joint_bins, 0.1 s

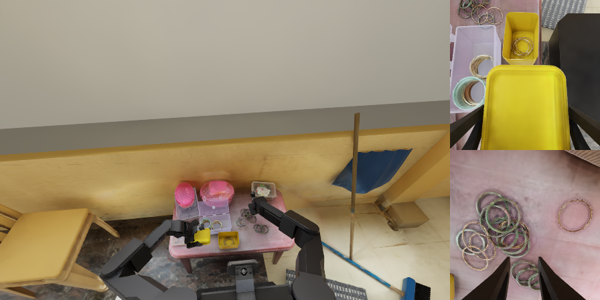R joints -54 24 75 -64 -70 -29 65, 537 -166 80, 13 3 -99, 18 -98 -1, 31. L joints 49 -52 -70 90 50 -51 -35, 373 186 168, 1 -58 -81, -100 -2 1, 89. Camera -49 53 1280, 70 -4 -71, -7 -100 -2

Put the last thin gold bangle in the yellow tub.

127 127 128 138 127 137 126 84 128 128 128 128 128 128 128 122
